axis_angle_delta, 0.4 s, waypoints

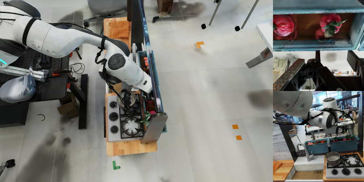R 847 -314 321, 51 0 -86, -2 100 -1, 54. Camera 717 -680 1100, 4 44 -90, 100 -7 1

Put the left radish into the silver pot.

position: -0.2 -0.3 -0.7; rotation: -0.42 0.44 0.80 1.0; gripper: 5.4
